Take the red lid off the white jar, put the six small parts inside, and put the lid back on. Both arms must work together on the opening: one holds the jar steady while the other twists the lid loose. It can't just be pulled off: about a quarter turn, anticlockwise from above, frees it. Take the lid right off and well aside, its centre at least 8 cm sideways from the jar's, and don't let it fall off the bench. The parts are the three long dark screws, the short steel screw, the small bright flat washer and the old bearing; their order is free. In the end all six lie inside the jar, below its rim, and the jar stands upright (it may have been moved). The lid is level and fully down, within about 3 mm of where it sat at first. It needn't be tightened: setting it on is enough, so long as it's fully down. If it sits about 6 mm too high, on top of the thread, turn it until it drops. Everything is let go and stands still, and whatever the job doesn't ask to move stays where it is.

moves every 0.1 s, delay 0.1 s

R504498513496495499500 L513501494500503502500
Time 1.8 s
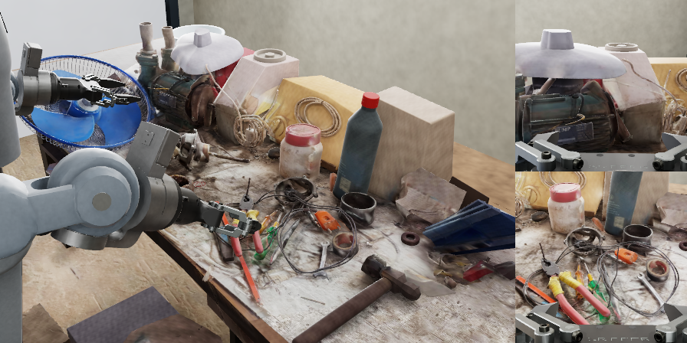C531 R492623429546556569582502443103e380576335 L428620550582524552553502415104e297601461

R509495525491491498500 L525501489499506503500
R512491533490488497500 L532499486499507503500e503512539
R512491534490488498500e580494479 L532500487499507504500e503511544
R513492533490489498500e603456467 L532501486500507504500
R511494532489488497500 L532500486500507504500
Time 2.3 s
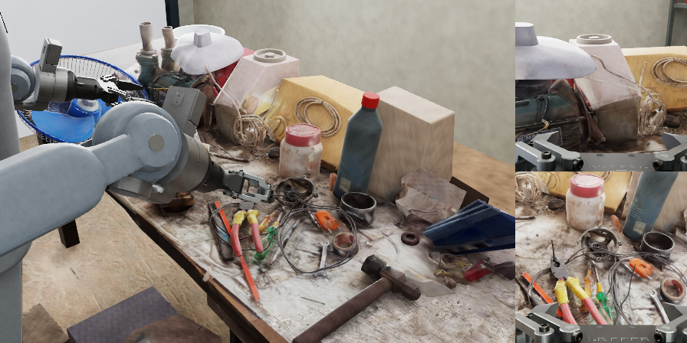C531 R497620444536566566591492459103e413571328 L442620544586530542543504410104e301607475

R509498529488488498500 L531502486499507504500e518512532
R511497529488488498500e599435510 L532500487499507503500e518511535
R513496529488488497500e591434524 L532501487500507504500
R514496529489489497500 L532501487499507504500
R515496529489489497500 L532501487499507504500
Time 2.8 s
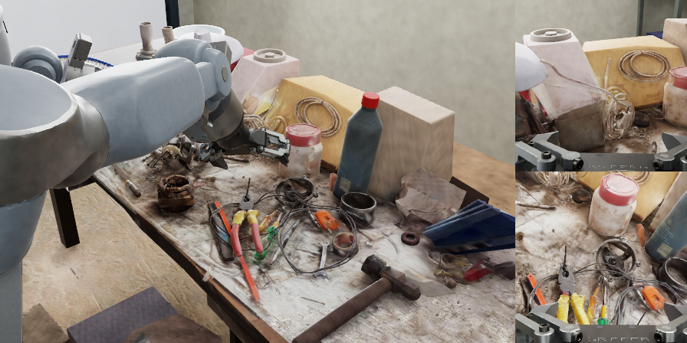C531 R501618459524578558597484482103e461538333 L458621537587537531531505405104e311612490

R516496529489489497500 L532501486499507504500e527507531
R517497529489489497500 L532501486499507504500e527505535
R516499529489489497500 L531501488500507504500
R516500530489492499500e525447573 L531502488500507504500
R515499531490495502500e518452575 L530503490501507505500
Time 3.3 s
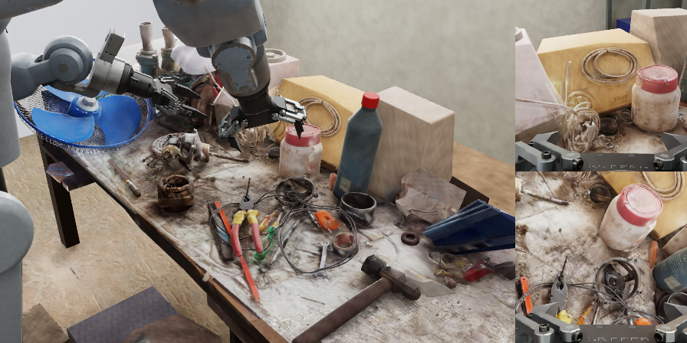C531 R507617474516587546598480504103e485505364 L473621530588544519519504402104e325612510

R518499531490496502500 L531502488501507505500e531478563
R518500531490497502500 L531502489501507504500
R517501532490498502500e502478569 L531501489500507504500
R517501533491498502500e497479571 L531503488499507505500e538477539
R519500532491497502500 L531501492501507504500
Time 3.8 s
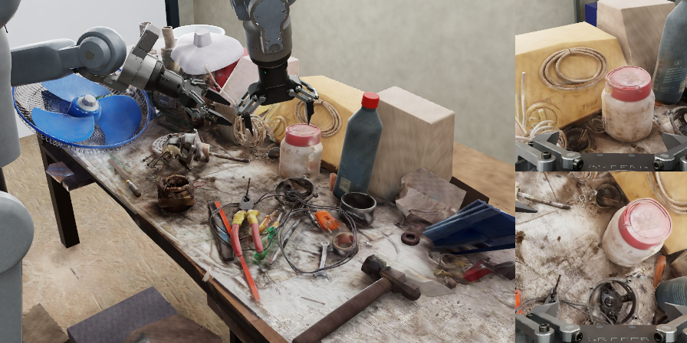C531 R512617488509594532598487513103e489491396 L487622524586550508507503400104e339604534

R519502531490497502500 L531502492501506504500
R519502533490497502500e489499567 L530504488499507505500e539476524
R518501535491497502500e485502569 L531502490500507504500e540474522
R519500531492498501500 L519501498501503502500
R517501526493498501500 L507501500
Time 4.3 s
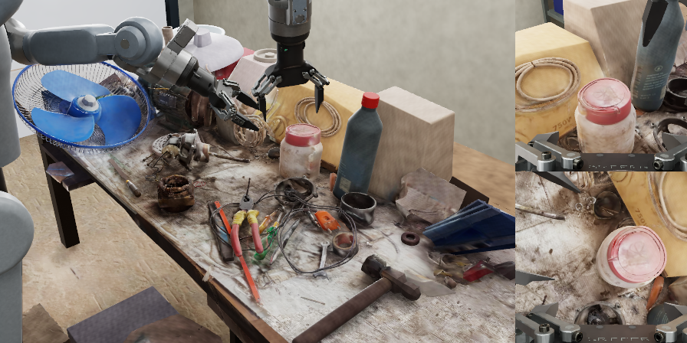C531 R517618504501599515598496521103e485489428 L502622518583556498495503400104e356593546

R514502520494498501500 L500503501e503486512
R510500512 Le504481516
R509500510498500500500 L500499504
R506501509497500501500e493508520
R506501511497499500500e492509521 Le503486510
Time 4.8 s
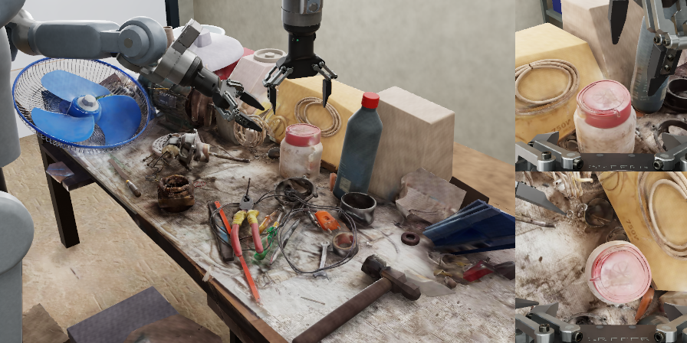C531 R522619511498600507597500523103e482495442 L503623518583556498495503400104e359588551

R506500510 Le504481514
R506500508499499500500 L500499503
R504501506498499501500
R504500507 Le504485509
R504500507498500500500 Le505481512
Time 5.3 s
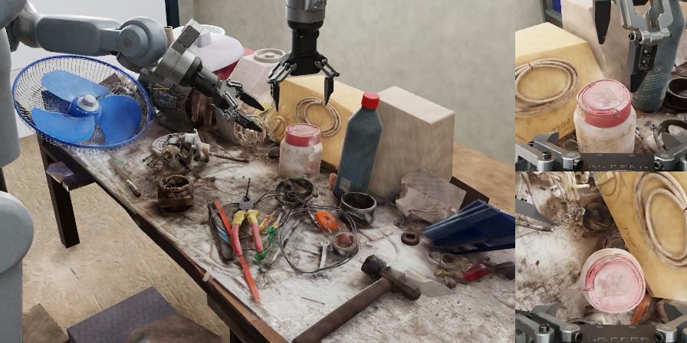C531 R523619515497600503597502525103e480500449 L503623518583556497495503400104e360583554

R503500505 L501499502
R503501503
R502500500
hold
hold
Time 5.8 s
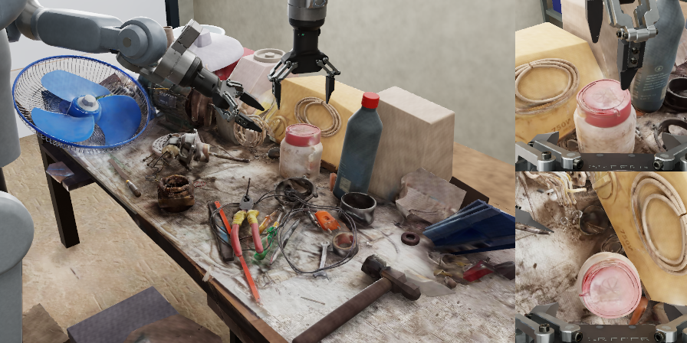C531 R524619517497600501597503525103e479502452 L503623518583556498495503400104e362579556

R501509501 L508509500
R502518502 L517518500
R500523502 L520525500
R500521503 L520526503e521497496
R500519503500499500495 L520525503e522496496
R499518503500499500495 L521522503
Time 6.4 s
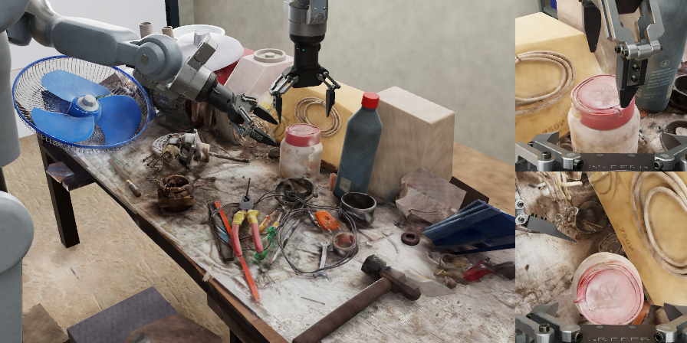C531 R524627517497600501597502525103e480508453 L512632518583556497495503400104e369580554

R500511502 L513513503
R500509501500500500495e505509497 L511511502
R501510502e506509496 L513510502
R499512501 L514511499
R500507500 L507507502e509495499
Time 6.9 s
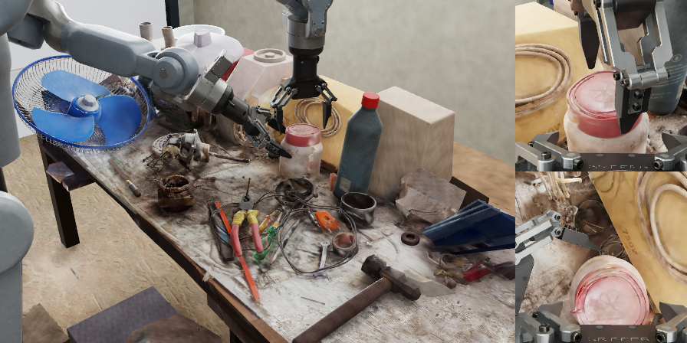C531 R524634518497600500597503525096e481513453 L519638517583556497495503400104e376581551

L506505502e508495500
L507504502
L507506500
L506505500
L505504500
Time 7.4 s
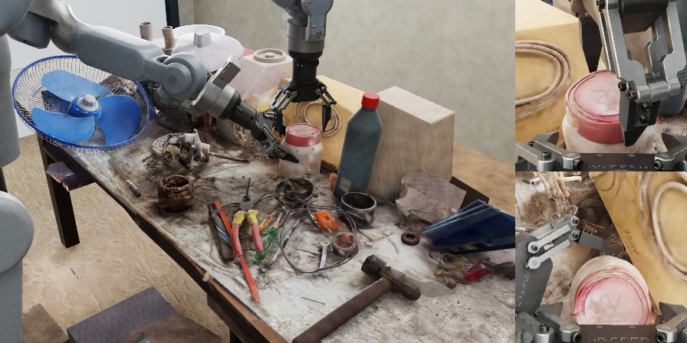C531 R524635518497600501597503525095e482514453 L523641518583556498495503400104e381580549

L505504500
L505504500
L504503500
R500500500501500500460 L502501500500500500460
R500500500501500500460 L501500500500501500460
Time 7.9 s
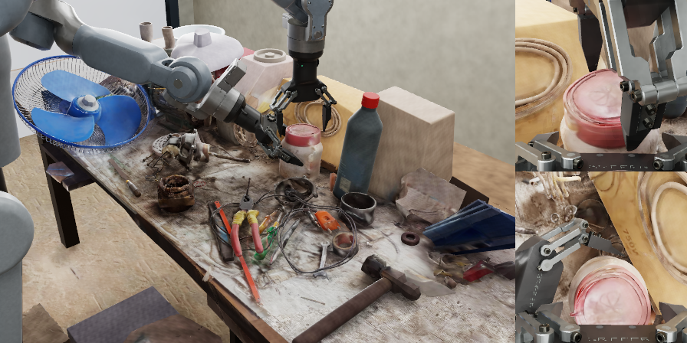C531 R525635518498600501597502525086e482514453 L525643518583556498495503400095e382580548

R499500500500500500460 L500500500500501500460
R499499500500500500460 L500500500500500500460
R499499500500500500460 L500500500500500500460
R499499500500500500460 L500500500500500500460
hold
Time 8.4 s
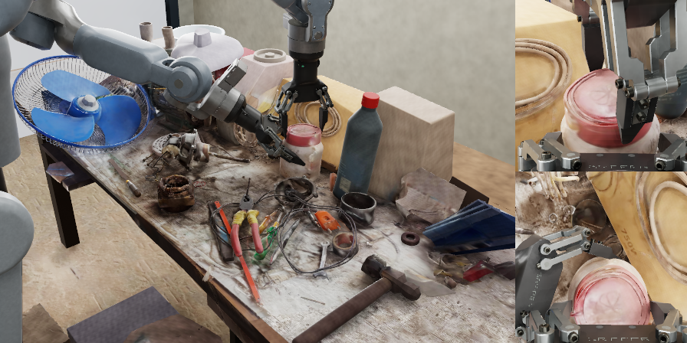C531 R525635518498600501597502525077e482514453 L525643518583556497495503400089e383580548

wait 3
R499500501500495500490
R499500501500491500490
R499500501500485500490
R499500501500480500490
R500500500499475500490
R500500500499472500490e505506495
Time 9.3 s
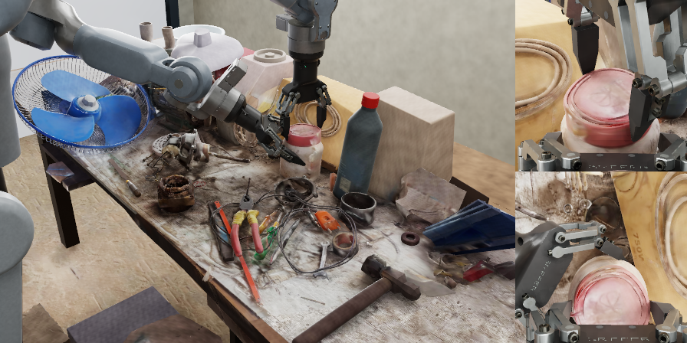C531 R525635517497600501588502548077e482513453 L525643518583556497495503400089e383580548

R500500501500469500490e508507492
R499500502501468501490
R499500501500467501490
R499500501500467500490
R499500501500467500490e506506493
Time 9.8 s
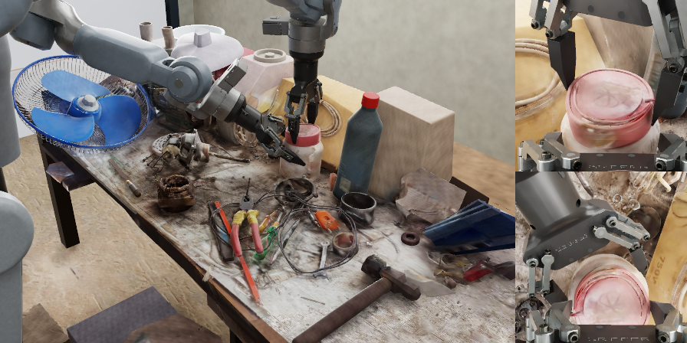C531 R525635517497600499547502588078e483515452 L525643518583556497495503400089e383580548

R500500501500467500490e508508491
R499501502501469502490
R499501502501470501490
R499501501501476500490
R499501501500480500490e506508492
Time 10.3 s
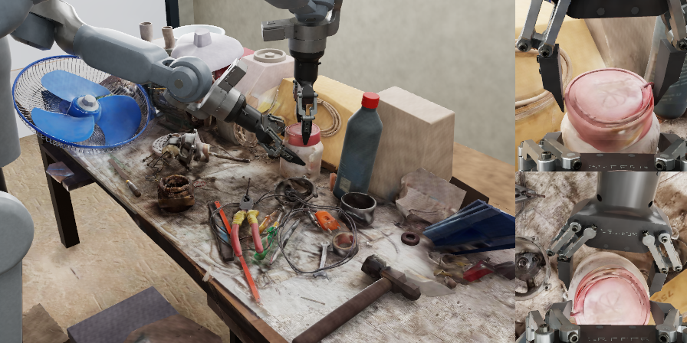C531 R526635517498600498488502599077e485516450 L525643518583556497495503400089e383580548

R499497501500489500490e509510489
R499496502
R499493501
R499492501
R499490501e506504491
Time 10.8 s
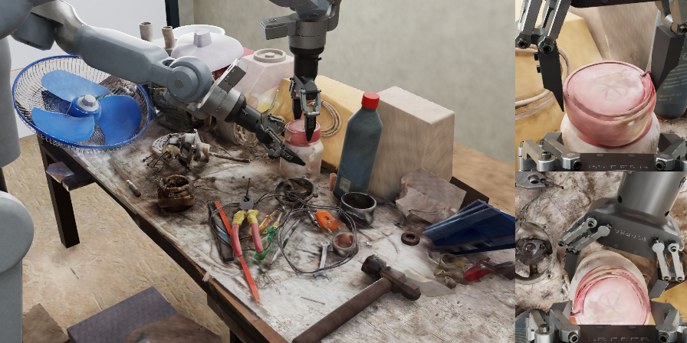C531 R526632518499600497478502598077e487517447 L525643518583556497495503400089e383580548

R499491501e507506489
R499496501
R499496501
R499494501
R499495501e503504495
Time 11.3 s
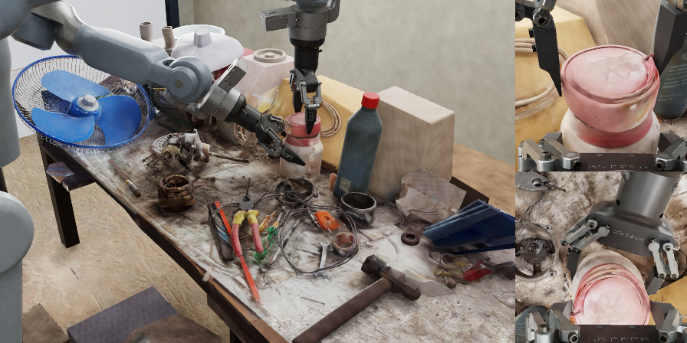C531 R525627518499600498478502598077e489518444 L525643518583556498495503400089e383580548

Re504506495
R499503499
R499503499
R500502499
R500502499
hold
